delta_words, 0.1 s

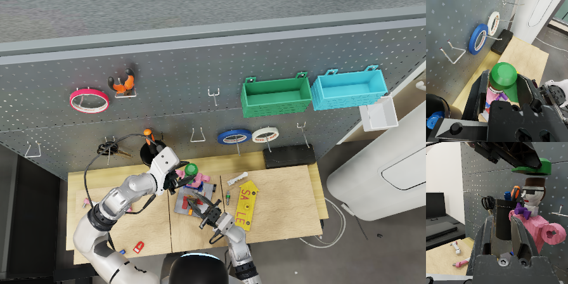R -53 943 190, -73 -34 59, 62 1 78, 21. L -57 869 251, 73 53 43, 49 3 -87, 37. Camera 1257, 1 93 36, 100 -1 0

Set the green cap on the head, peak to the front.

R left 4 up 2 near 2 ccw 1 tipleft 1 open 1 L up 5 away 3 tipaway 1 ccw 1 tipright 1 close 37
